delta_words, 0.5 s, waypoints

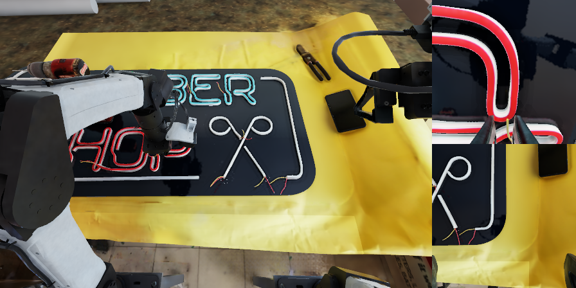R 272 251 216, 0 89 46, 100 0 0, 98. L -156 530 301, 0 100 0, 7 0 -100, 16. Camera 566, -1 86 52, 100 1 0

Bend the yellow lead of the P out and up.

R right 0 L left 1 down 3 near 2 tipaway 0 open 1
